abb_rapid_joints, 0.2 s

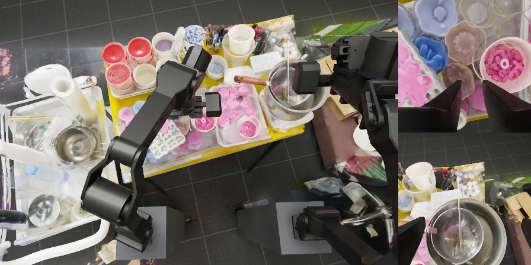R joints 0 69 73 -45 -1 0, 346 -231 290, 76 0 -65, 0 -100 0, 86. L joints -25 101 81 -64 -3 -26, 313 93 111, 11 1 -99, 2 -100 -1, 19. Camera 34 59 820, 30 0 -95, -3 -100 -1
T_ROB_R: MoveAbsJ [-0.5,68.6,73.5,-45.4,-0.7,-0.3], vmax, fine, tool0;
T_ROB_R: g_MoveTo 86.0;
T_ROB_L: MoveAbsJ [-25.4,101.0,80.6,-64.3,-3.3,-26.4], vmax, fine, tool0;
T_ROB_L: g_MoveTo 19.2;

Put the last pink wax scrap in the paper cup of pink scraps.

T_ROB_L: MoveAbsJ [-16.1,101.9,81.6,-69.9,-0.3,-18.3], vmax, fine, tool0;
T_ROB_L: g_MoveTo 18.3;
